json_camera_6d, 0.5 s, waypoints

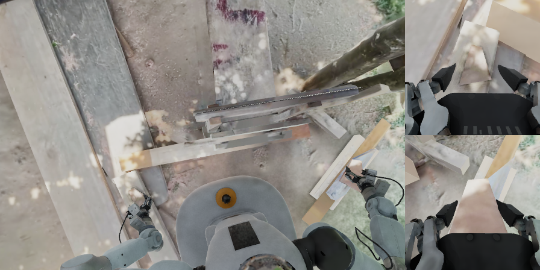R 770 172 1406, 11 -45 89, 97 23 -1, 81. L -337 332 1430, -38 -39 84, 75 -66 4, 91. Camera 1524, 0 -6 -100
{"right": {"position": [0.770, 0.172, 1.406], "rotation": [0.200, -0.865, -0.460, 0.973, 0.229, -0.007], "gripper": 0.081}, "left": {"position": [-0.337, 0.332, 1.430], "rotation": [-0.538, -0.644, -0.544, 0.750, -0.660, 0.039], "gripper": 0.091}}

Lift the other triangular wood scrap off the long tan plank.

{"right": {"position": [0.771, 0.174, 1.422], "rotation": [0.202, -0.865, -0.460, 0.973, 0.232, -0.009], "gripper": 0.040}, "left": {"position": [-0.342, 0.329, 1.454], "rotation": [-0.535, -0.644, -0.547, 0.752, -0.658, 0.040], "gripper": 0.088}}
